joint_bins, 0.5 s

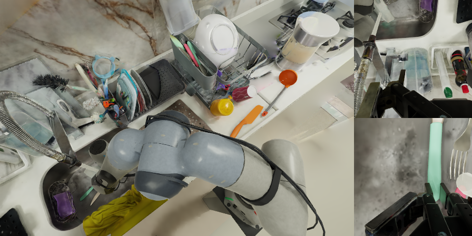R joints 41 62 3 -95 17 161 92, 461 153 16, -4 16 -99, 92 40 2, 17. L joints 5 -63 5 -159 2 125 9, 346 352 594, 48 2 -88, 2 100 3, 87. Camera 131 -47 1014, 36 -26 -90, -58 -81 0

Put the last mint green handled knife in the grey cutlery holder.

70 68 165 65 135 134 63 0 128 128 128 128 128 128 128 254
